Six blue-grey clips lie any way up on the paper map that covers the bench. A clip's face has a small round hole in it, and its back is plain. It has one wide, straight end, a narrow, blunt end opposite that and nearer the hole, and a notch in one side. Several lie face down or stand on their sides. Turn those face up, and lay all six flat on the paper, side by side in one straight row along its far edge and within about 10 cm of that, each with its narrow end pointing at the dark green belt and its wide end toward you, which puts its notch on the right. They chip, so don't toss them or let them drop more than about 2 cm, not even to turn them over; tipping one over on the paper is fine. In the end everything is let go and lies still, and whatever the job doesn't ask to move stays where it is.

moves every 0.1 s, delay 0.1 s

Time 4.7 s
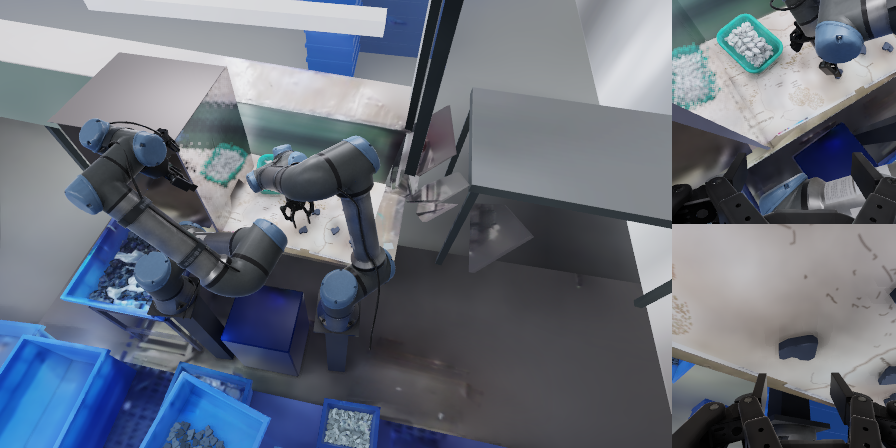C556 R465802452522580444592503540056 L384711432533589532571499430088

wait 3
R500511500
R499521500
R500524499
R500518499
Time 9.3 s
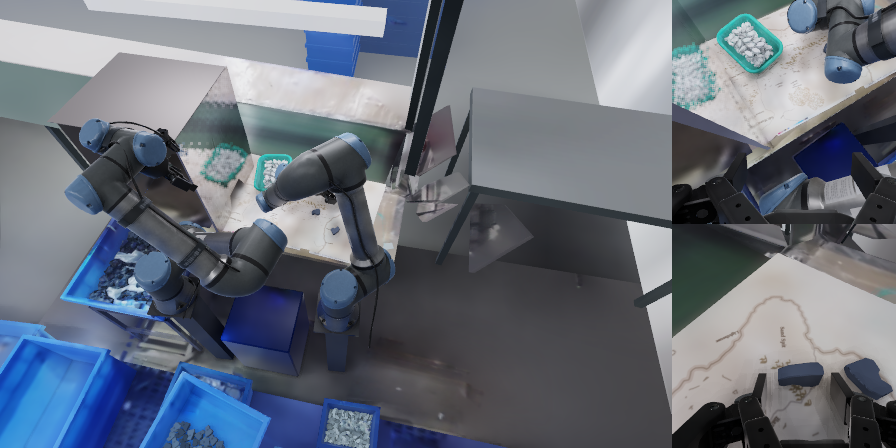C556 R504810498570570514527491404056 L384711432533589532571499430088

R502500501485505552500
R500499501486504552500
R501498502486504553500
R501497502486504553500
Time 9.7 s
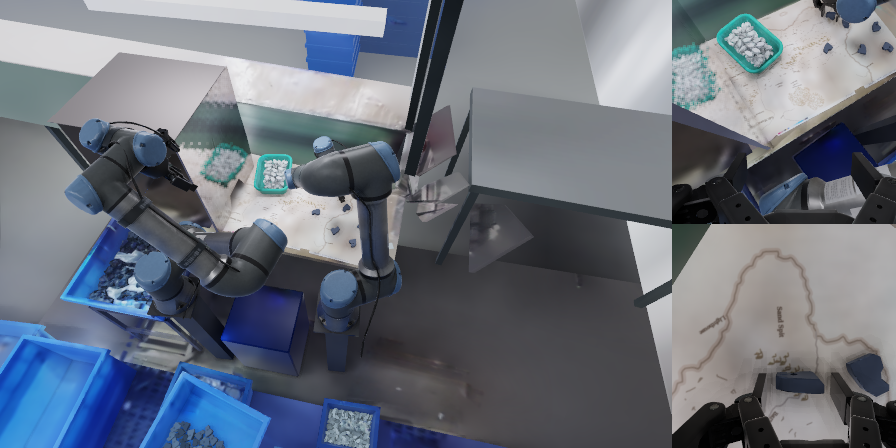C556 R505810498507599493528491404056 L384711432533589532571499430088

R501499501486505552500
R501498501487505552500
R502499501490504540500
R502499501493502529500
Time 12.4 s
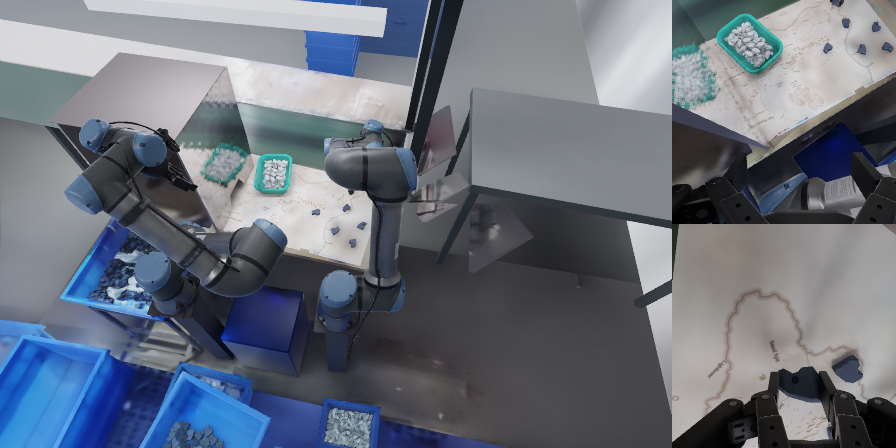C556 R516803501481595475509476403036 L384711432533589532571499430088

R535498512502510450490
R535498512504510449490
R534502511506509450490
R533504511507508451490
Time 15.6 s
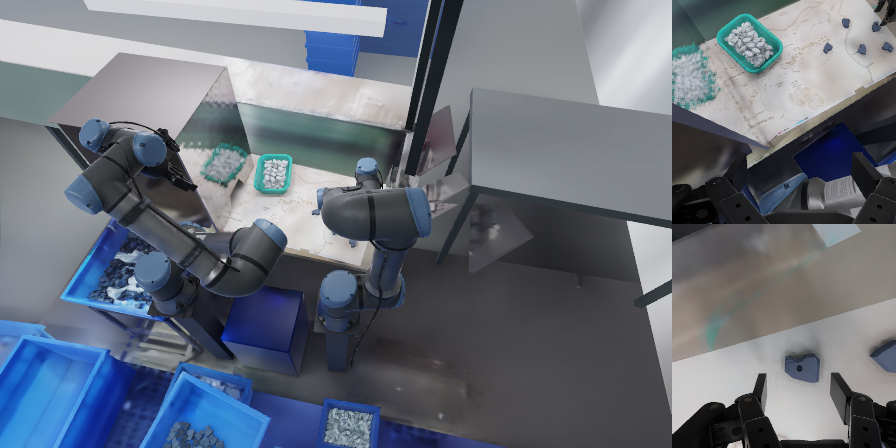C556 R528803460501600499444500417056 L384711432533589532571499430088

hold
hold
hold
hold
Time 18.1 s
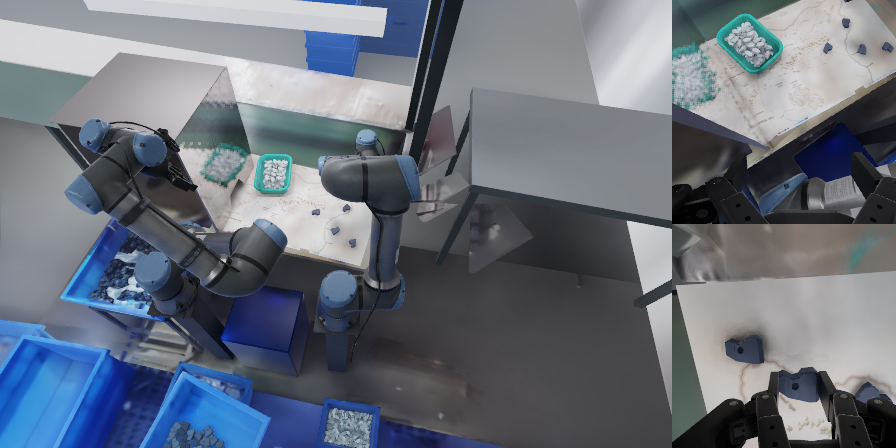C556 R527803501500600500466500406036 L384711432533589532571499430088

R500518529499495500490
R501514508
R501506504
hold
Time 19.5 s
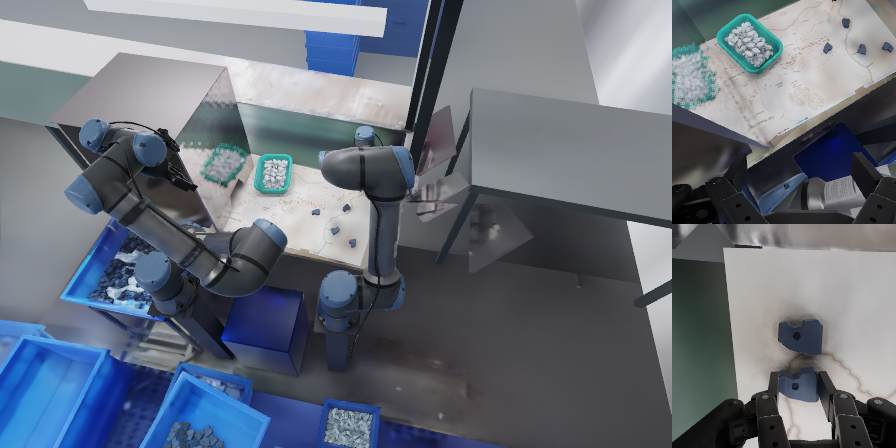C556 R527810511500600499472499404043 L384711432533589532571499430088

R493478456501491500513
R490481432501486500500
R490488426501484500500
R489495420500483500500
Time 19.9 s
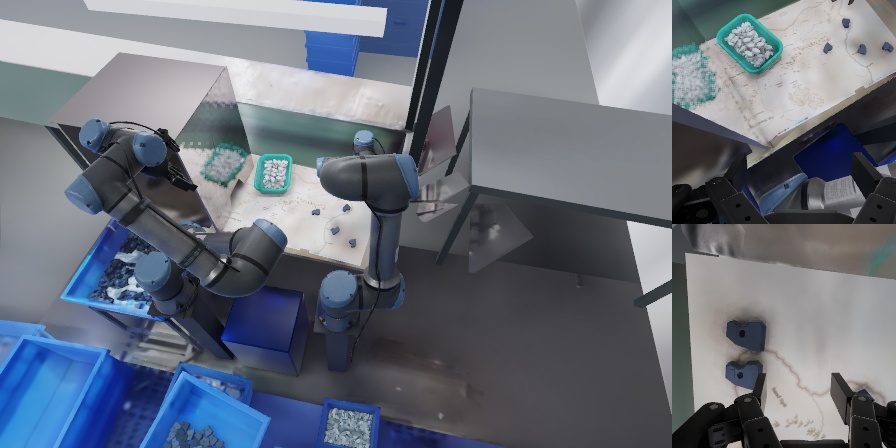C556 R524804491500600500487500401056 L384711432533589532571499430088

R489497421500483500500
R489498421500483500500
R489498421500483500500
R489499422500484500500
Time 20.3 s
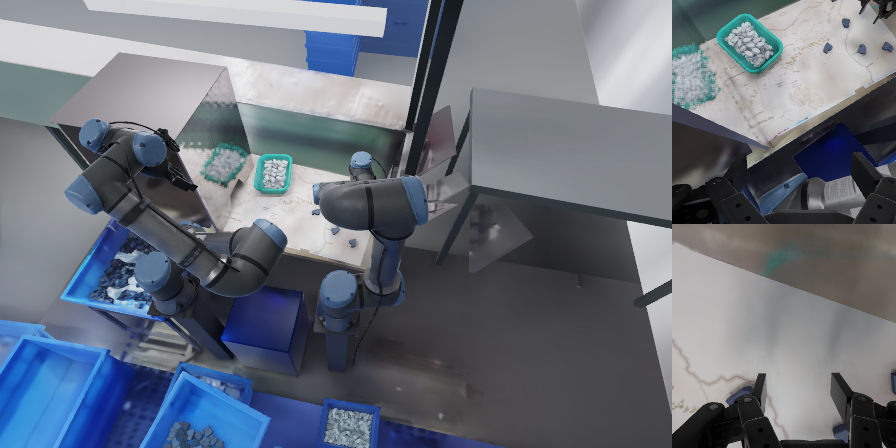C556 R520803462500600500508500400056 L384711432533589532571499430088

R489500423500484500500
R492501442500488500500
R494502459501491500500
R497502483500496500500
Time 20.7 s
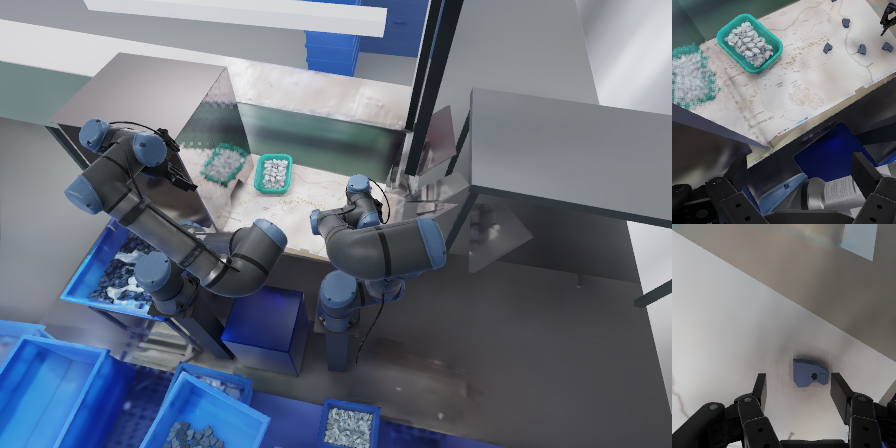C556 R517803440500600500523500403056 L384711432533589532571499430088

R499501492
hold
hold
hold
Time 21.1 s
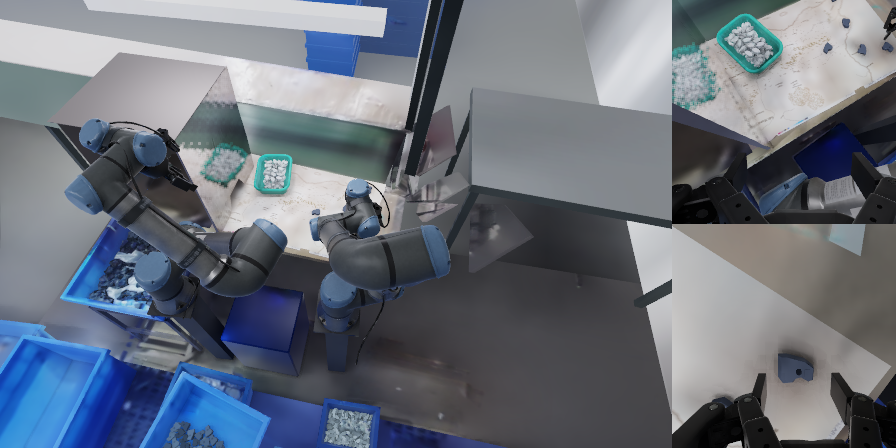C556 R517803437500600500526500403056 L384711432533589532571499430088

hold
R500510500
R500521500
R500524499
R500518499
R500509499
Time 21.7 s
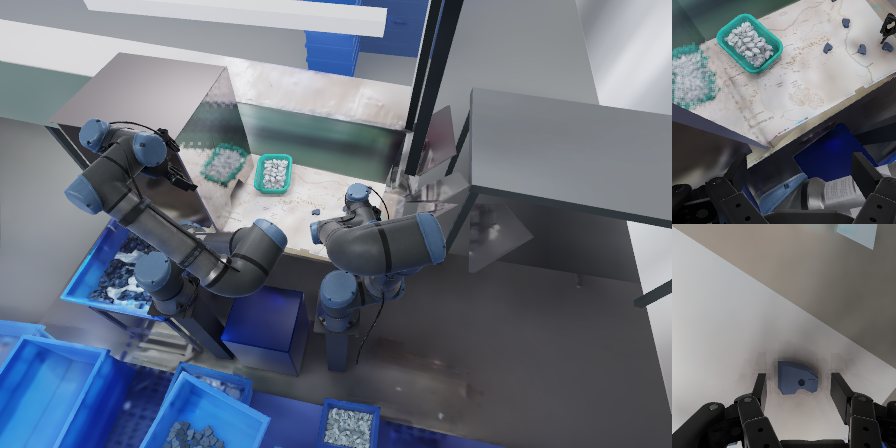C556 R517810437500600500526500403056 L384711432533589532571499430088

R500505499
R500502500500501500488
R500501500500501500488
R500501500500501500460
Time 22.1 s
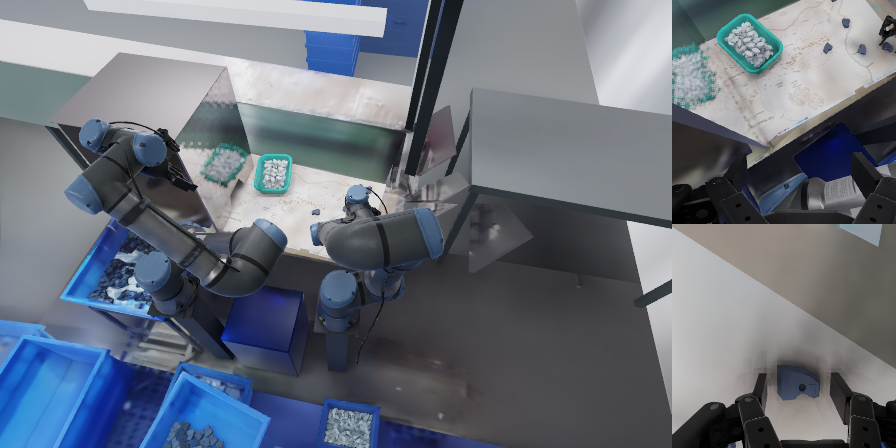C556 R517811437500600500525500403050 L384711432533589532571499430088

R500501499500500500460
R500497500500500500460
R500492500500499500464
R500500500500500500464
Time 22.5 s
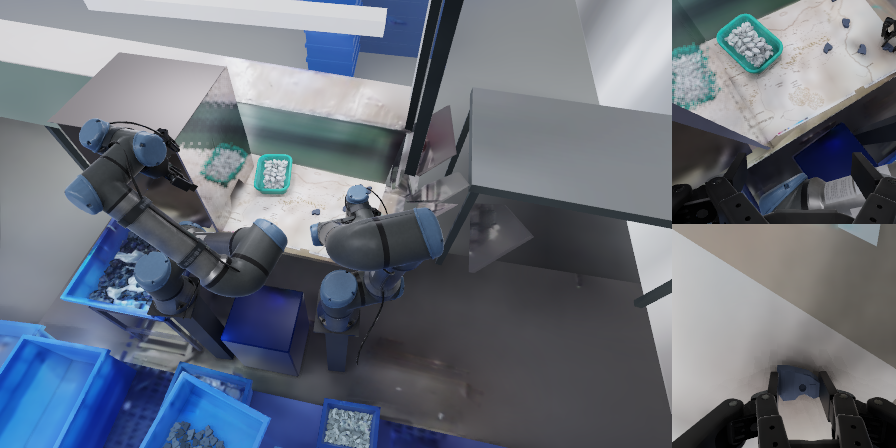C556 R517810437500600500525500403036 L384711432533589532571499430088

R500500500500500500464
R500503498
hold
hold
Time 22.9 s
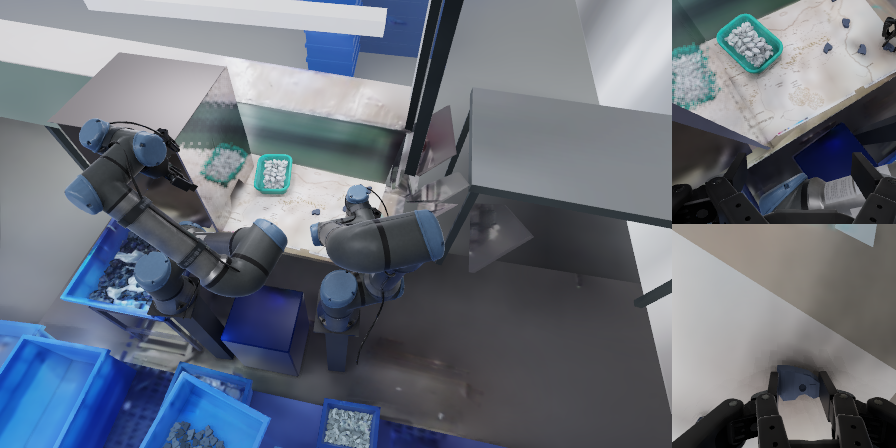C556 R517810437500600500525500403036 L384711432533589532571499430088

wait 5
R500496501
R500492501
R500486516500484500490
R501482531500470500490
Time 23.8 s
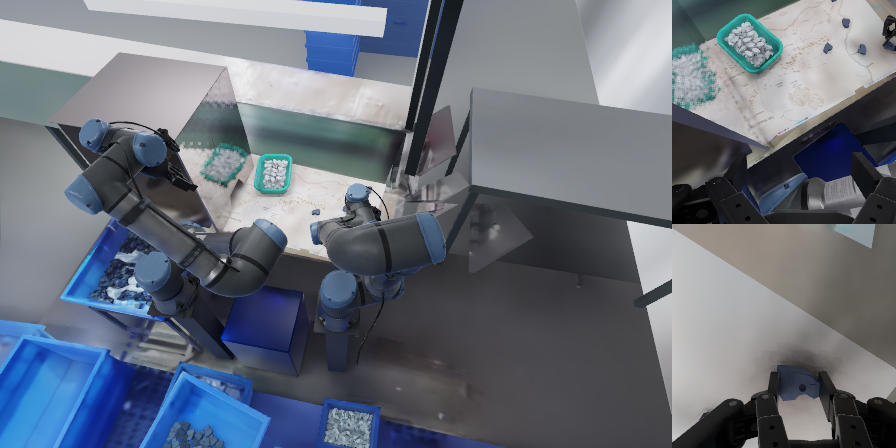C556 R517808438500600500527500404036 L384711432533589532571499430088

R501486546500455500490
R501492549500453500490
R501498552500450500490
R501498552500450500490
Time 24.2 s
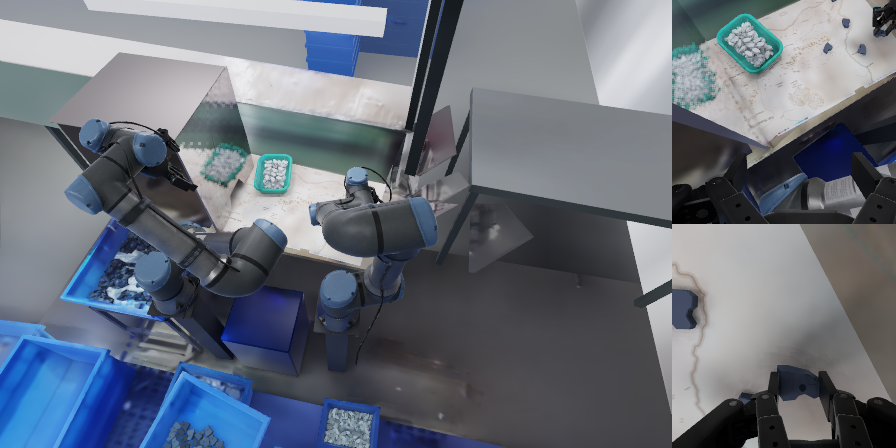C556 R517803456500600500577500437036 L384711432533589532571499430088

R501499552500449500490
R501500552500449500490
R501501552499450500490
R501501552499450500490
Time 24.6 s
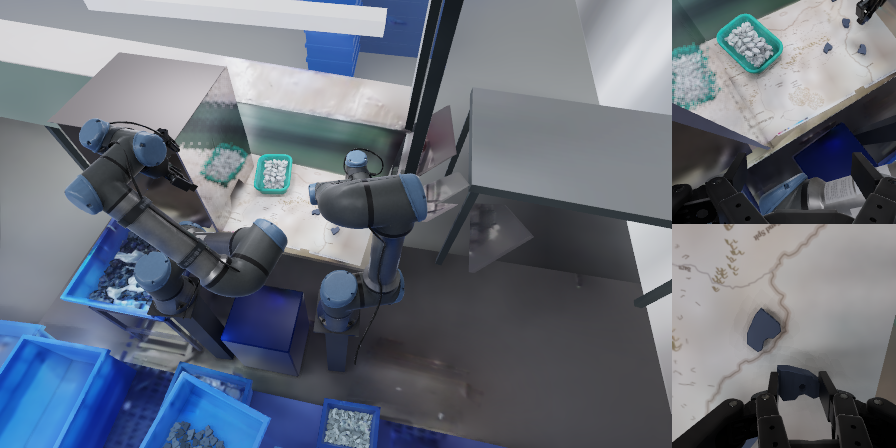C556 R517803473500600500599500488036 L384711432533589532571499430088

R501501552500450500490
R501502552500449500490
R501503552500449500490
R501504553500449499490
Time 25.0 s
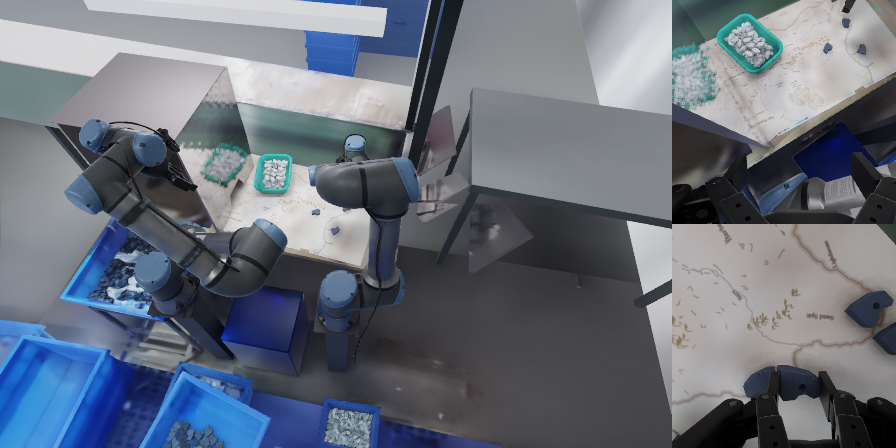C556 R516803495500600500582500558036 L384711432533589532571499430088

R502506552500450500490
R501508550500451500490
R501513536499465500490
R501517522500478500490
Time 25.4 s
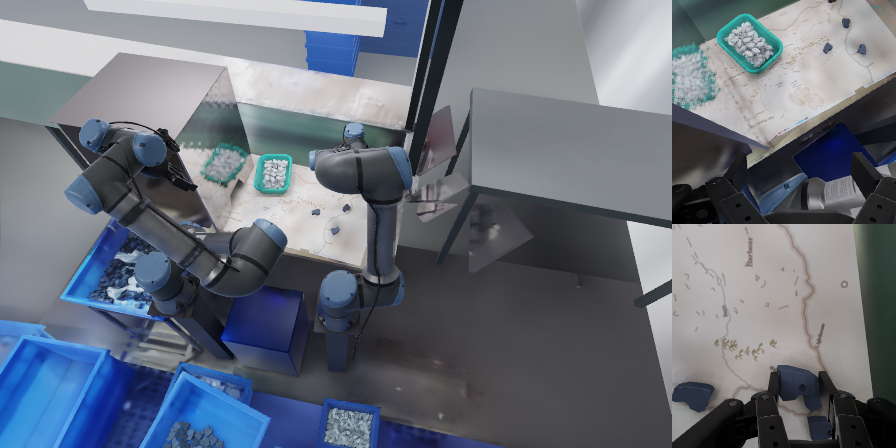C556 R516805511500600500540500592036 L384711432533589532571499430088

R502514507500492499490
R501506503500497500490
hold
hold
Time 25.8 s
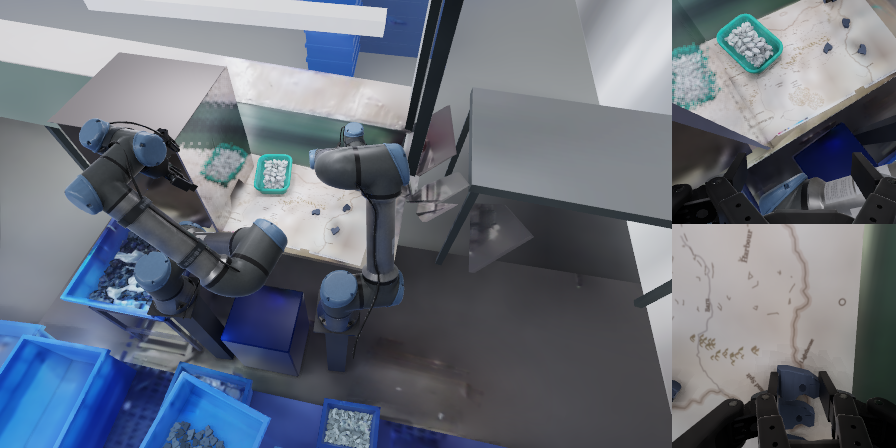C556 R517808515500600500528500596036 L384711432533589532571499430088

R501502499
R501502499
R501502499
hold
hold
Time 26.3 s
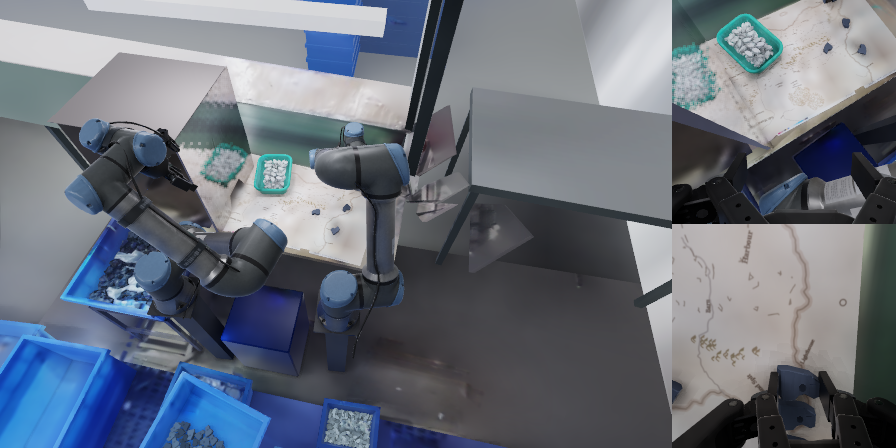C556 R517809514500600500528500596036 L384711432533589532571499430088

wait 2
R500504500
R500507500
R500508500
R500505499
R500502500
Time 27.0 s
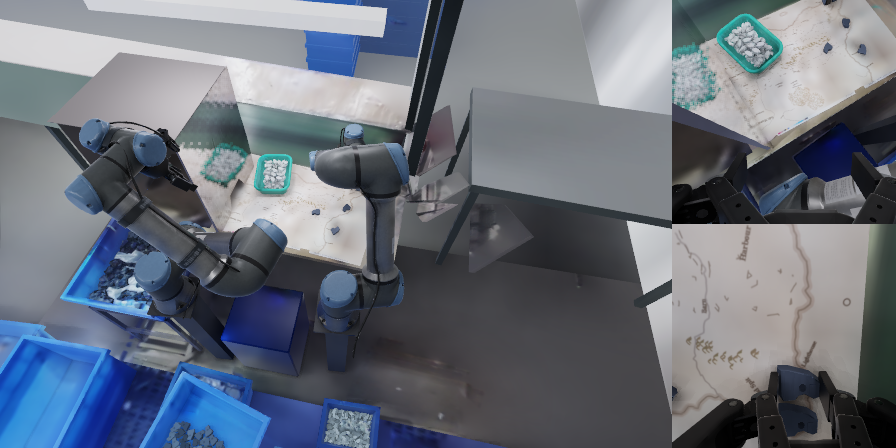C556 R517811514500600500528500596036 L384711432533589532571499430088

hold
R500496500500500500520
R500492499500500500520
R497482484492508493520
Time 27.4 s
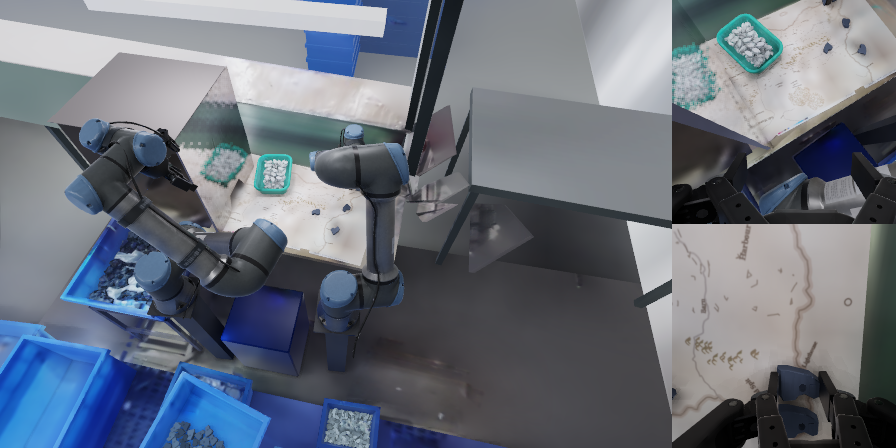C556 R517811514500600500528500596043 L384711432533589532571499430088

R494473470484516486513
R490476453477526477500
R490485446475529472500
R489493442476529467500
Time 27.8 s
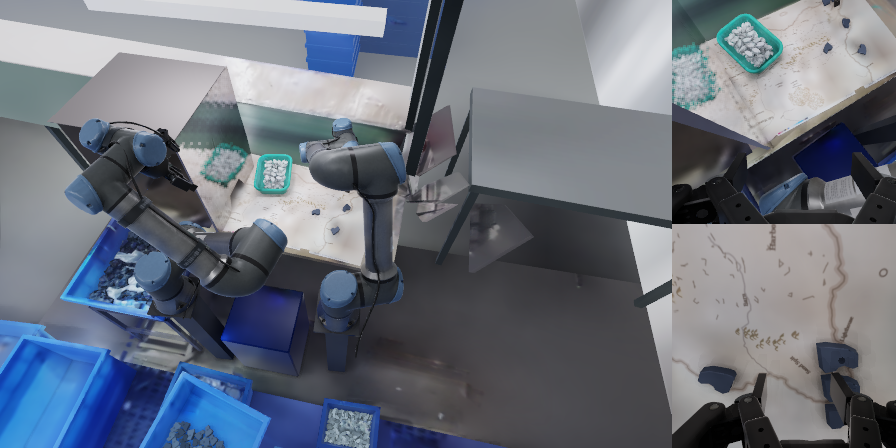C556 R515804502517596477550512586056 L384711432533589532571499430088

R489495444477527466500
R491497457484520472500
R493498470489514479500
R496499487495505490500
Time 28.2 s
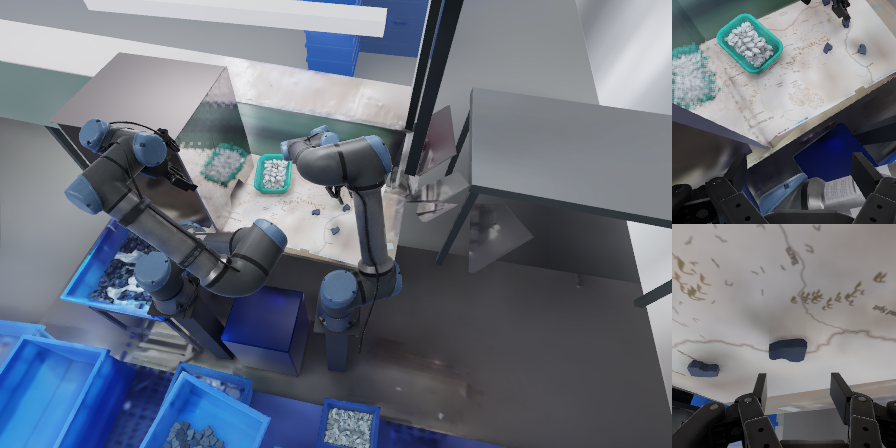C556 R511802482540573444579504561056 L384711432533589532571499430088

R498499495498502496500
R499500501
hold
hold
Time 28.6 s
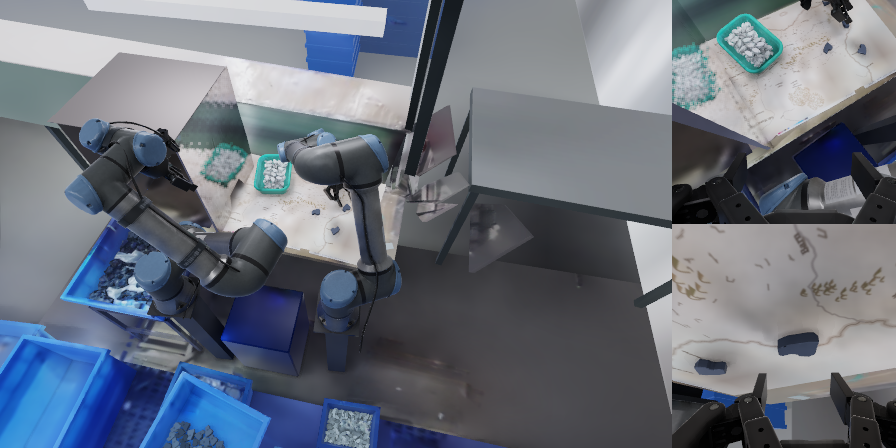C556 R511802481541570442580503560056 L384711432533589532571499430088

hold
R499510500
R498520500
R499523500
R499517500
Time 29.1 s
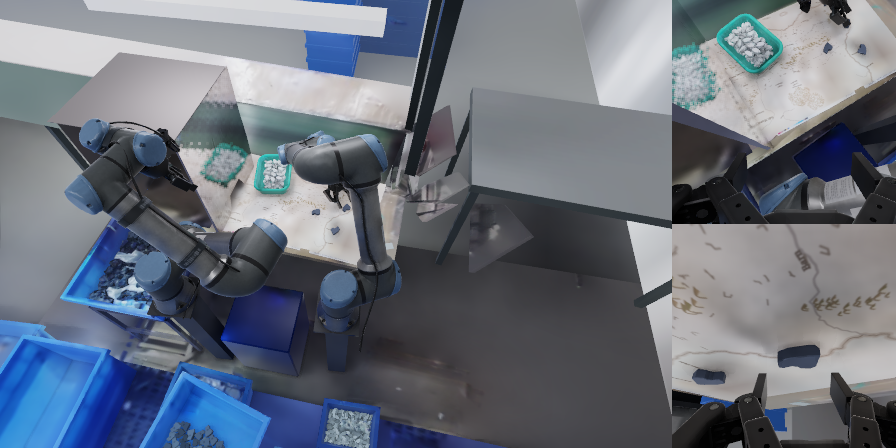C556 R511806481541570442580503560056 L384711432533589532571499430088

R500509500
R500505499
R500502499500499500488
R500502500500499500488
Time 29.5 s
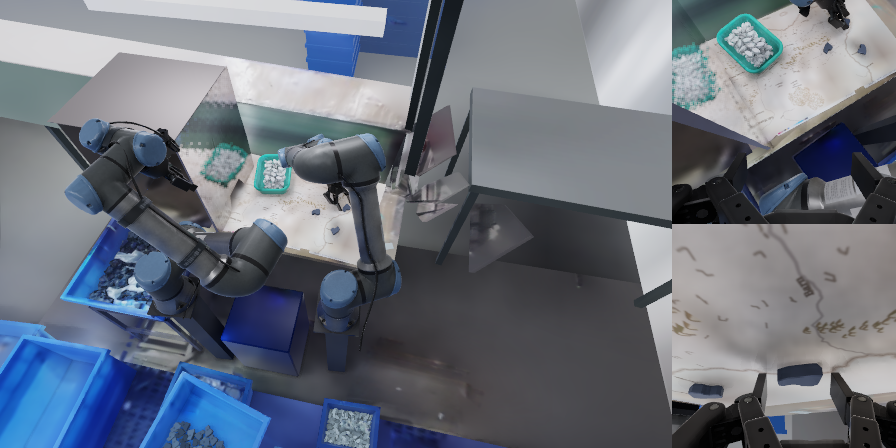C556 R511810481541570442580503560055 L384711432533589532571499430088

R500501500500499500460
R500500500500500500460
R500496500500500500460
R500492500500500500464
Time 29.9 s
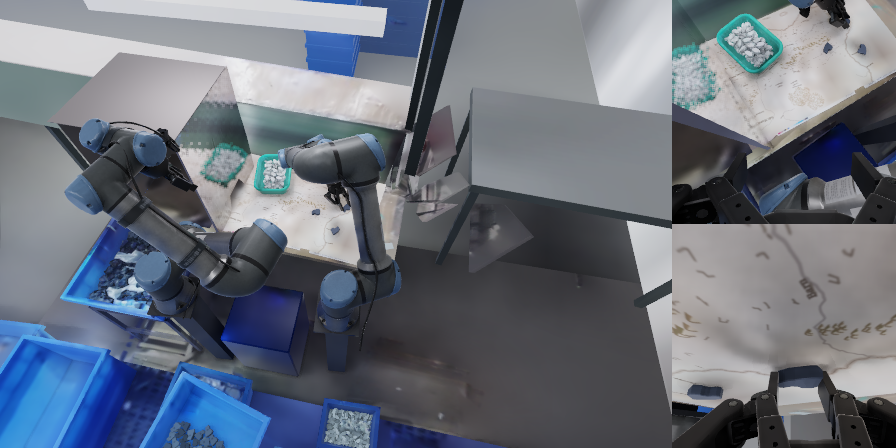C556 R511810481541570442580503561036 L384711432533589532571499430088

R498484506515503502464
R496479512531505503464
R495482516545509505490
R495490517548510506490
